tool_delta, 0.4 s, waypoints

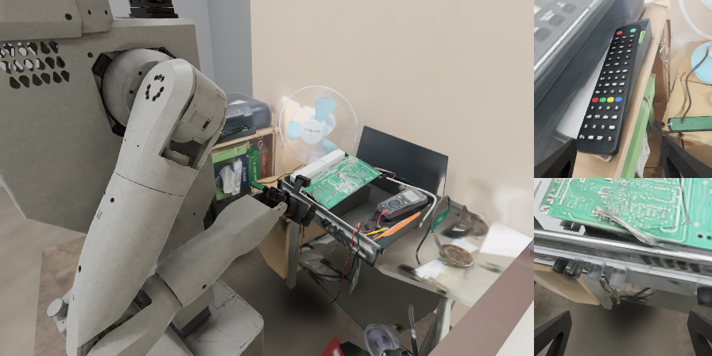R 117 558 679, 50 63 59, 75 2 -66, 89. L -240 488 1140, 46 41 79, 76 27 -58, 65. Camera 638, 0 54 84, 100 0 0

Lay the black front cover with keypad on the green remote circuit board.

R498499501 L497478535481503495501
